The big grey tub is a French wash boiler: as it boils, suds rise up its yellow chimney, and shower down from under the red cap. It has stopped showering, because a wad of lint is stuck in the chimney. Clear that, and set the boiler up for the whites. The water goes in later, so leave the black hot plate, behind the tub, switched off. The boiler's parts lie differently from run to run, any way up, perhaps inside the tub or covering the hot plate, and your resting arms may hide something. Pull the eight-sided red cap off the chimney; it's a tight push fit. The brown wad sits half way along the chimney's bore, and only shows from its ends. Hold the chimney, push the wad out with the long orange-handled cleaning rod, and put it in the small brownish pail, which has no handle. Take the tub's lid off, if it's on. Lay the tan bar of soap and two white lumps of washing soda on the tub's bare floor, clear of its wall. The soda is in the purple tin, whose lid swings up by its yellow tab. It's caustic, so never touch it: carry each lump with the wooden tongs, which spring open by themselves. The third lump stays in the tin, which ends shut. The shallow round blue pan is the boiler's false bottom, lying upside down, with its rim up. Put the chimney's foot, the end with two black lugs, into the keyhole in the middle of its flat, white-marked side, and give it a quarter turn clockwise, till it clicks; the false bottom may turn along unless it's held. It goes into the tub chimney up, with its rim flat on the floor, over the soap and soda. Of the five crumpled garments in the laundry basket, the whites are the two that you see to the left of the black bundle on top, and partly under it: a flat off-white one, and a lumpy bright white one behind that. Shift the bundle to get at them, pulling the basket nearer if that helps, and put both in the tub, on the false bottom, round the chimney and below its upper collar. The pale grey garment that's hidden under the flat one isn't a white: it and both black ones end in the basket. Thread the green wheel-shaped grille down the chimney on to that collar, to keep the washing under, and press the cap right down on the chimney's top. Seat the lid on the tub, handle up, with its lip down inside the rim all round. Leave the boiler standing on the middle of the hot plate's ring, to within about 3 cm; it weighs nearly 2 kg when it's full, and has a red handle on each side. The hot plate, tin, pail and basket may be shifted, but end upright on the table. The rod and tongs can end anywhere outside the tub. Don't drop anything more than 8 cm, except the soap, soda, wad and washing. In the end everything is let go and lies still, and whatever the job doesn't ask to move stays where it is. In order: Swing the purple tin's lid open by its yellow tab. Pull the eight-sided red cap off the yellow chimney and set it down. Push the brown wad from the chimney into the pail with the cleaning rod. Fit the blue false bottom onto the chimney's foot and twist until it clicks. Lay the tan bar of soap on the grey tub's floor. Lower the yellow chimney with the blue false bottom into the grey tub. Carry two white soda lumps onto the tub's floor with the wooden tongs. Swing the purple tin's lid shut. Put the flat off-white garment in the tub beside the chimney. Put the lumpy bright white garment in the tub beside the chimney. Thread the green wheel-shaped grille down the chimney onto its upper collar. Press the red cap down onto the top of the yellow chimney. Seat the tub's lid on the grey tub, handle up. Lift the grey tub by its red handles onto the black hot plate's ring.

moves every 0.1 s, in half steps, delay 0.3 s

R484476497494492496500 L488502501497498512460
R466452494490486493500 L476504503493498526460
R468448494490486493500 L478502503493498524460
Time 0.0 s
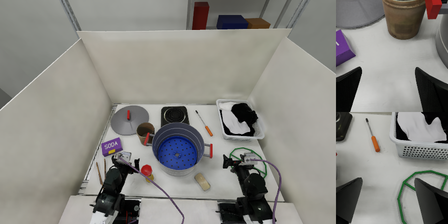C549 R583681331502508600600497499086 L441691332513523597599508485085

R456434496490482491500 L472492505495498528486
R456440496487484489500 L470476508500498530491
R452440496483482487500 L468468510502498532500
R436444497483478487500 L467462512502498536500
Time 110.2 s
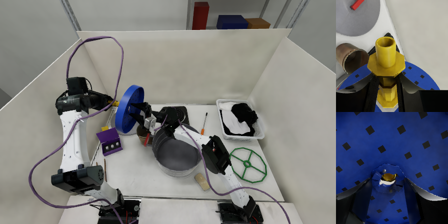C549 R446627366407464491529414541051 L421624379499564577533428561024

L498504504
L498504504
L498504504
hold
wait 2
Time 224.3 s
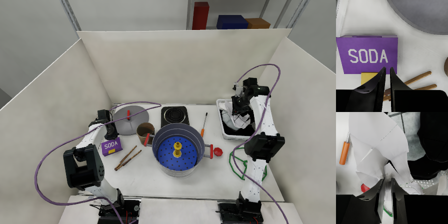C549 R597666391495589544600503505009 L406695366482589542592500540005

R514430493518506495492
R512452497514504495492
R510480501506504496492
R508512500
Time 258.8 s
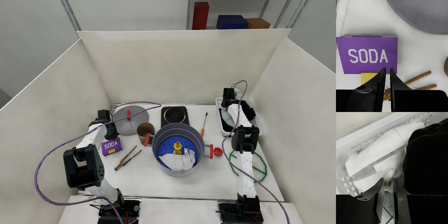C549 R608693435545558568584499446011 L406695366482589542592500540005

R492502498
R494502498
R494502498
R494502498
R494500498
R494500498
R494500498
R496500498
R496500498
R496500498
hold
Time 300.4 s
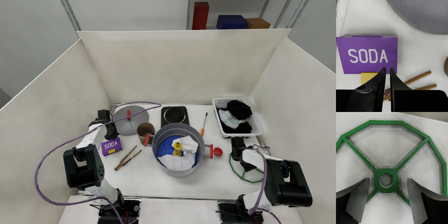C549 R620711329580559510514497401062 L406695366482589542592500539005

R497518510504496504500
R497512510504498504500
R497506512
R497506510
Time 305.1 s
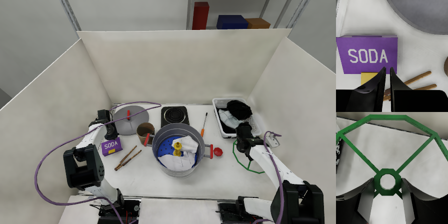C549 R616684335578558522522506403042 L406695366482589542592500539005

R421476512484440507490
R417476516488438507490
R415476520490438508490
R413478520490438508490
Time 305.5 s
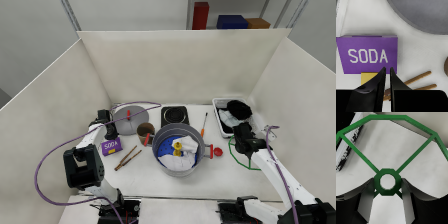C549 R606674336572558537545502411042 L406695366482589542592500539005

R413480522492436508490
R409482523492436508490
R407484523494434508490
R403482529497434510490
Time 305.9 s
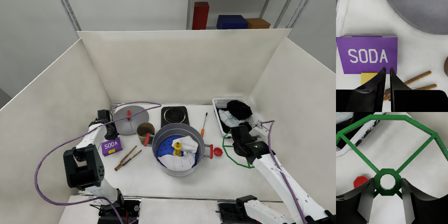C549 R596669337559560553567499426042 L406695366482589542592500539005

R401482531499434510490
R398482533501434510490
R392480536503432510490
R390480536505432512490
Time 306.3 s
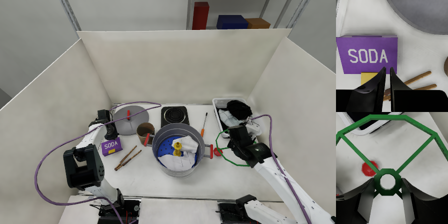C549 R586667338543564564585497447042 L406695366482589542592500539005

R388480536505432512490
R386482536505432512490
R382484536505432510490
R380486536505430510490
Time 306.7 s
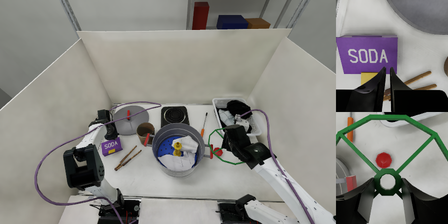C549 R575665340523566571596496472042 L406695366482589542592500539005

R378488534507430510490
R375488532507430512490
R373488530509430512490
R371488529509430512490
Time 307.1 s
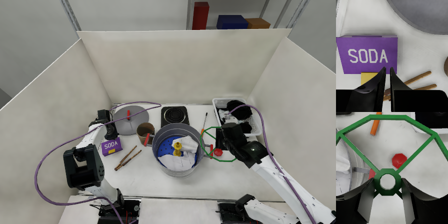C549 R563664342503567574600497499042 L406695366482589542592500539005

R371488527511428511490
R369488523511428511490
R371488523511430513490
R393486519511444513490
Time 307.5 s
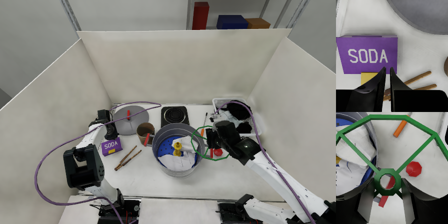C549 R550665344483568571597497526042 L406695366482589542592500539005

R401486515511448513490
R409486513513452515490
R408484511513454515490
R414486510511458515490
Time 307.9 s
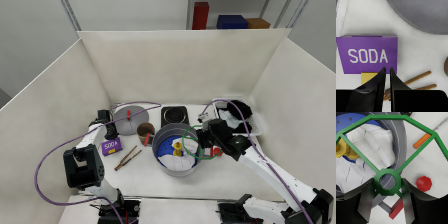C549 R539666346466569565587497549042 L406695366482589542592500539005

R422486510509462514490
R428484510509466514490
R432484509509470516490
R434486507509470516490
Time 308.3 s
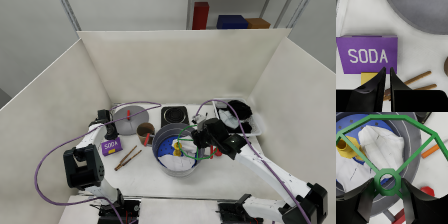C549 R532667346457568560579496561042 L406695366482589542592500539005

R436486507509470516490
R436486507509470514490
R438486505507474514490
R444484505507478516490
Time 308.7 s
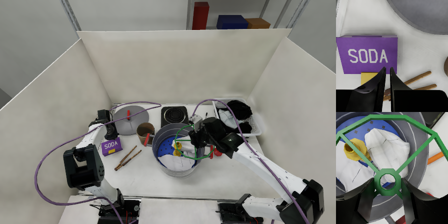C549 R529667346453567557574496567042 L406695366482589542592500539005

R450482507507480516490
R456482506507482516490
R456484506507484514490
R458484506507486514490
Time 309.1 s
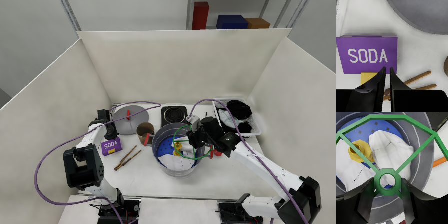C549 R526668346450567555571496570042 L406695366482589542592500539005

R462484506507486514490
R470486504505490512490
R480488503504492508490
R490494503
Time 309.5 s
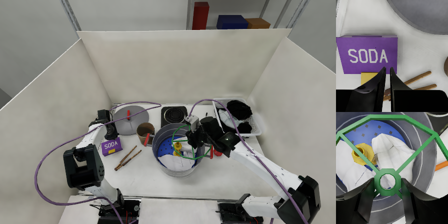C549 R524667347446565554569497573042 L406695366482589542592500539005

hold
hold
R504502500
R504502500
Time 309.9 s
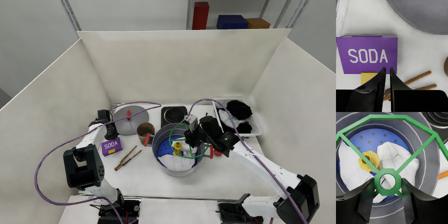C549 R521666347441561553565498576042 L406695366482589542592500539005

R504502500
R504502498
R504502498
R504502498
R504502498
R504502498
R482506495
R462508492
R445512491
R446512495
R456508502498508502490
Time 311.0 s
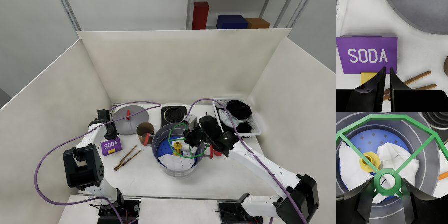C549 R519665347441561552565497576042 L406695366482589542592500539005

R472498509500510504490
R477496511502510506490
R480498509502510506490
R478500507502508506490
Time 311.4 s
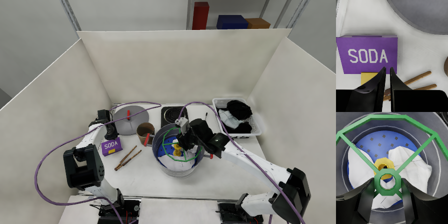C549 R511668344441564549562497578042 L406695366482589542592500539005

R476502507502506506490
R482500509502506506490
R489504511502506506490
R493508510502506506490
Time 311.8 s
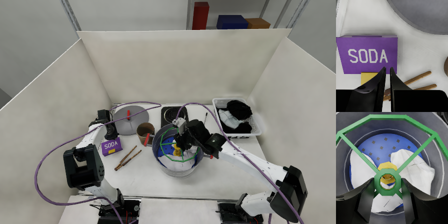C549 R508669344441564550563498577042 L406695366482589542592500539005

R494512508502506504490
R496516506500506504490
R498518504498506502490
R500520502
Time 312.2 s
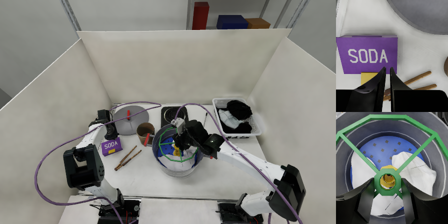C549 R507669344441563551564497577042 L406695366482589542592500539005

R502522500
R502520500
R502520500
R502518500
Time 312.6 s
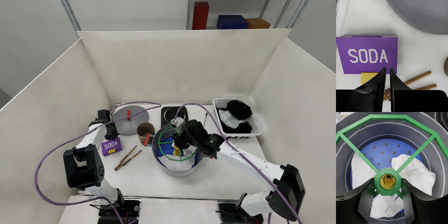C549 R506669345440562552564497577042 L406695366482589542592500539005

R502514500
R500506500
hold
hold
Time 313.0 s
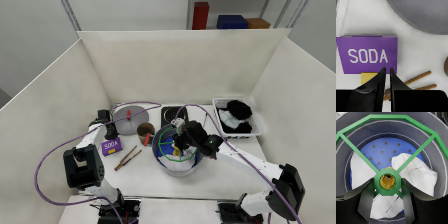C549 R506671345441562552565498576042 L406695366482589542592500539005

hold
hold
hold
R502504500
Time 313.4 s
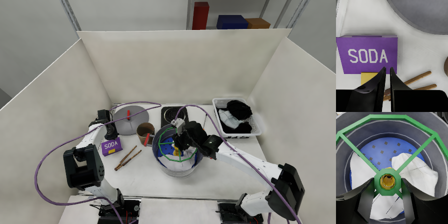C549 R506671345441562552566499575042 L406695366482589542592500539005

R502508502
R502512500
R502514502
R500514502
R500514502
R500518502
R500524502
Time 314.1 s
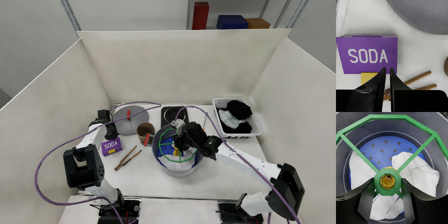C549 R506673345442562552566499575042 L406695366482589542592500539005

R500518504
R500518504
R500514504
R500516504
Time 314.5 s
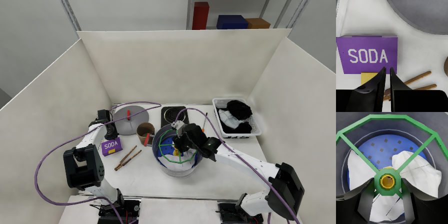C549 R506676345442562552566499575042 L406695366482589542592500539005

R500518504
R500518504
R500518504
R502512502
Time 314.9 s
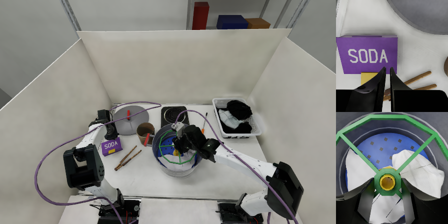C549 R506678345442562552566499575042 L406695366482589542592500539005

R502512500
R504512500
R506512498
R506512498
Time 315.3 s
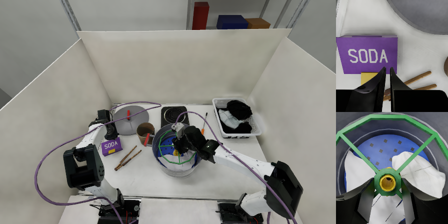C549 R506679345441561553566499575042 L406695366482589542592500539005

R506512498
R506512498
R506512498
R504512498
R506512498
R506512498
R504512498
R504512496
R504504496
R504498498
R504498498498500496521
R504498496498500496521
R504496496498500496518
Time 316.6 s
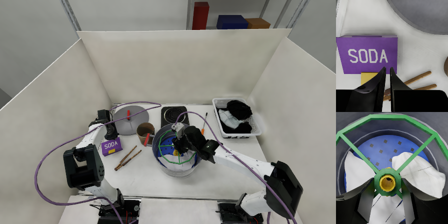C549 R506679346441560553566499575042 L406695366482589542592500539005

R502488500
R500478502
R500478502
R498478502
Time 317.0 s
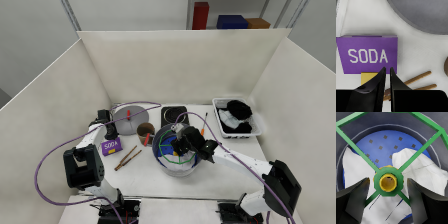C549 R506682345442563552566499575062 L406695366482589542592500539005

R498452502
R498428502
R498400506504500506500
R500384508506500508500
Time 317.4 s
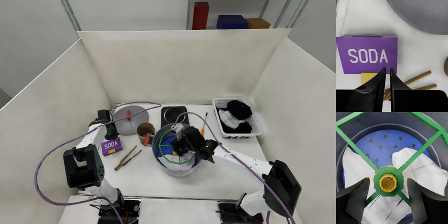C549 R507682345443564551566499575062 L406695366482589542592500539005

R527398519504508508514
R554416531502516508514
R572438538498522508511
R580454540498524506500
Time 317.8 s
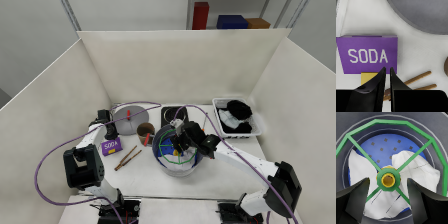C549 R506672345443565551566499575063 L406695366482589542592500539005

R576456534498522508500
R576456532501522510500
R551456523503516512500
R551458521505516510500
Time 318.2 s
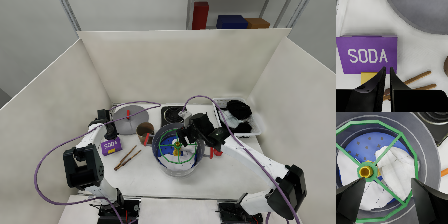C549 R518667352450567556574500567075 L406695366482589542592500539005

R555462521505518510500
R571464524504520508500
R557464521504518508500
R559470515504518506500
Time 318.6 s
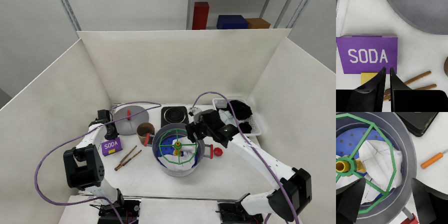C549 R530666356457569558581501559075 L406695366482589542592500539005

R559478511504516506500
R575482512504520504500
R563482511504516504500
R562496503502516500500
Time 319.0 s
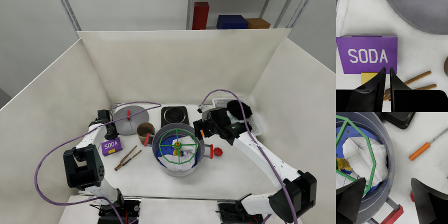C549 R540665358463570561587502550075 L406695366482589542592500539005

R562508497498514498500
R578518494496516496500
R564510497500514498500
R562514493500514496500
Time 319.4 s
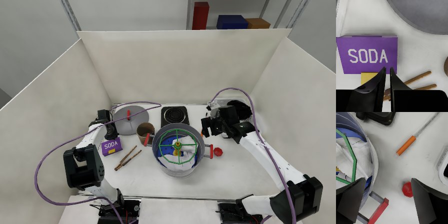C549 R551665360470571564591502540075 L406695366482589542592500539005

R559518487498512496500
R573526486496516494500
R562520491498514496500
R555526487496514494500
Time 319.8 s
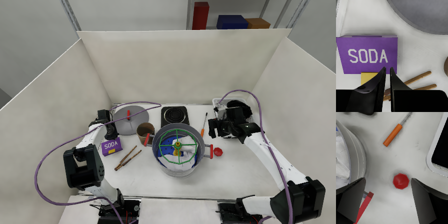C549 R562668360478574563595502532075 L406695366482589542592500539005

R551534483496512494500
R561546477492516492500
R551534483496514494500
R541540486496514494500
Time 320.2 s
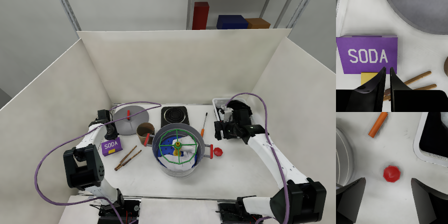C549 R572673358484577561597501524075 L406695366482589542592500539005

R529552486492512494500
R531572482488516495500
R524552495494512494500
R506552506496512496500
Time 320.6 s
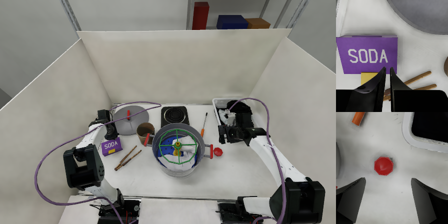C549 R579681353490583555599500517075 L406695366482589542592500539005

R491548512498512498500
R483550513498512500500
R479548511498510502500
R481538513500508502500
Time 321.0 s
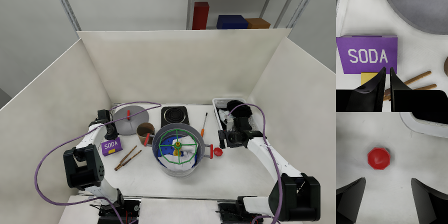C549 R582689350494587549599499514075 L406695366482589542592500539005

R483526515504508502500
R483522517504506502500
R481520515504506502500
R481520513504506502500
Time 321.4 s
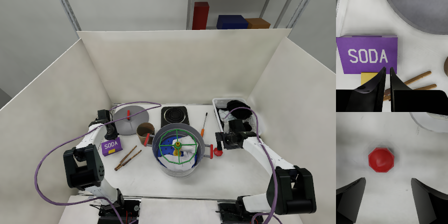C549 R579697349496590544599500511075 L406695366482589542592500539005

R483520511504506502500
R483520511504506502500
R487516513504506502500
R489514513504504500500
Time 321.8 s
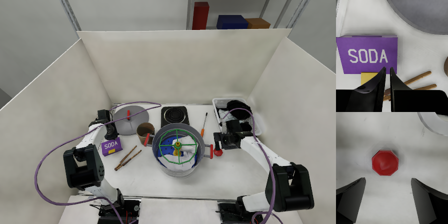C549 R577699350495590543600501510075 L406695366482589542592500539005

R493510510504504500500
R495508510506504500500
R497506510506504500500
R497506510506504500500
